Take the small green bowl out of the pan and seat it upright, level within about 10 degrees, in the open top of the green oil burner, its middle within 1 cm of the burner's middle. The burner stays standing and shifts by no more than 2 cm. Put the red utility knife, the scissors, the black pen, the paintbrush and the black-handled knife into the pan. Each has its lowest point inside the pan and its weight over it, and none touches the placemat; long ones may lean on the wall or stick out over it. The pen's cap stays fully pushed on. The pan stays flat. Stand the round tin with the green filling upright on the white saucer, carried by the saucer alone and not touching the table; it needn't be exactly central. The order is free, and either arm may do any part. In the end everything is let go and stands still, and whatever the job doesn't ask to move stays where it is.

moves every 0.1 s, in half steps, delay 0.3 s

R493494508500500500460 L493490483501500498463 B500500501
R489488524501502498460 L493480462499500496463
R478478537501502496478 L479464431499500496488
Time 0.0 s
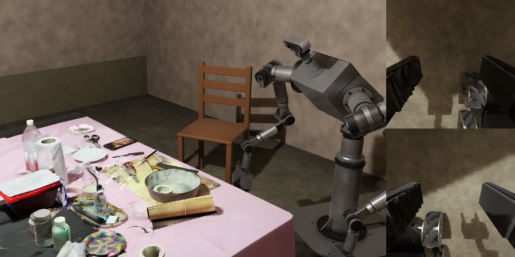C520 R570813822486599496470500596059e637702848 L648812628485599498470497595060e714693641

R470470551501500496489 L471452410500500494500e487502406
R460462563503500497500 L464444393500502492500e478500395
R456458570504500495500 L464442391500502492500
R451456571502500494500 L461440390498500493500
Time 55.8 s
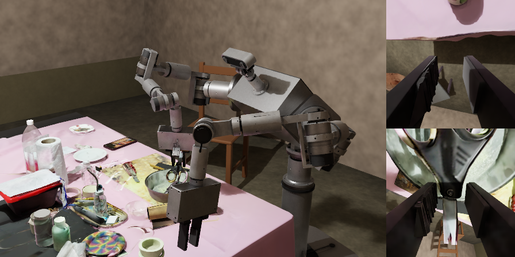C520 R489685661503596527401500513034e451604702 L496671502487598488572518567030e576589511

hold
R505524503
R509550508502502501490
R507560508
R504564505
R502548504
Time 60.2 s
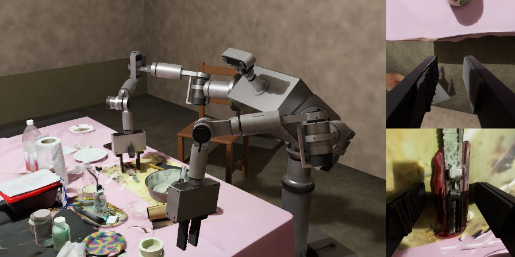C520 R432711704500600500407500463062e435619773 L495671502487598488573518566030e575589512

R500500500500500500467
R500500500500500500467
R500500500500500500487
R500500500500500500487
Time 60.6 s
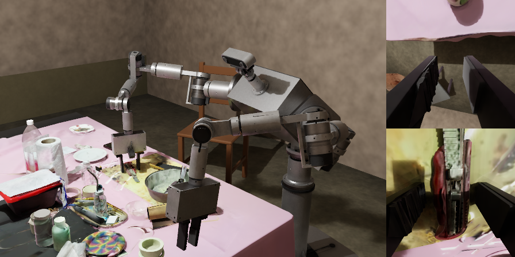C520 R432711704500600500407500463043e435619773 L495671502487598488573518566030e575589512

R500500500500500500487
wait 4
R500476500
R503452499
R512430479496502500490
R522416464494504499490
R544432433490508497490
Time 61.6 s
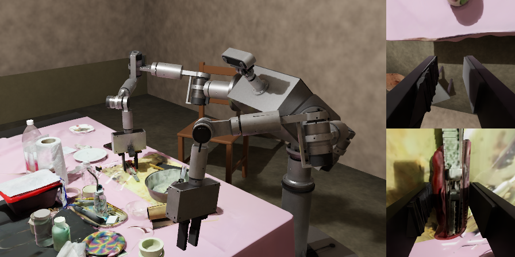C520 R432707705500600501407500463043e435617772 L495671502487598488573518566030e575589512

R563454405486512497490
R573470399486512497490
R575478395486510497490
R576482394485510498490
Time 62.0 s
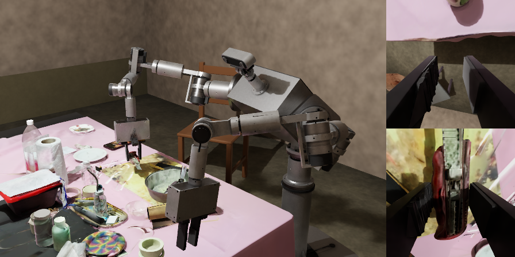C520 R444692688502600491404500472043e435612764 L495671502487598488573518566030e575589512

R578484395483512497490
R577490396484512496490
R576498398486512497490
R557514427491508500490
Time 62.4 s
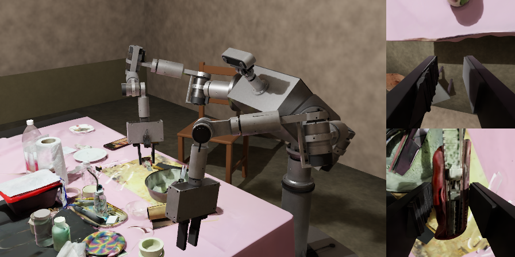C520 R460688665504598479402500482043e434608747 L495671502487598488573518566030e575589512

R539524451493504501490
R519514474
R505504496
hold
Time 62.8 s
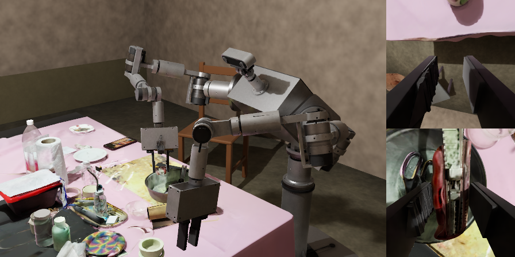C520 R471691650503596471401499487043e436607734 L496671502487598488573518566030e575589512

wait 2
R504514500
R510530503
R507538504
R503538502
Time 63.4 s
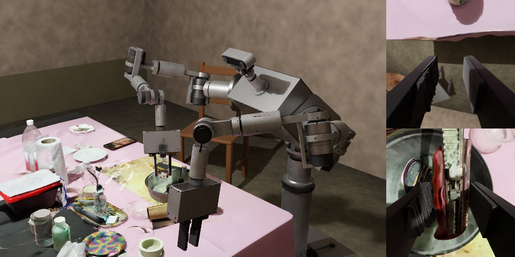C520 R472693649503595470401499488043e436608732 L496671502487598488573518567030e575589511

R503528502
R501522503
R500510500
hold
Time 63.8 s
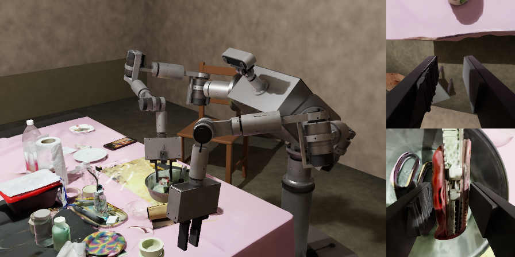C520 R473699650503596471401499488043e435610731 L496671502487598488573518567030e575589511

hold
hold
R500500500500500500529
R500498500500500500529
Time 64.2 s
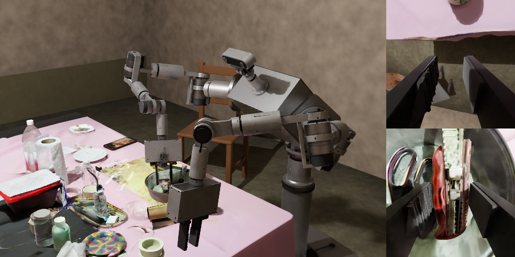C520 R473701650503596471401499487043e435611730 L496671502487598488573518567030e575589511

R500480500500500500511
R497464501
R486444501502504501500
R474432501503508499500
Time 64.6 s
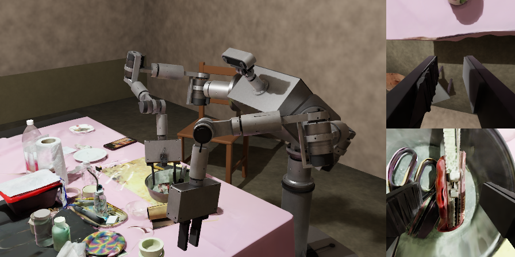C520 R473698650503596471401499487072e435610731 L496671502487598488573518567030e575589511

R441446506504516500500
R413466511509524500500
R397482515512530500500
R387490516512534500500
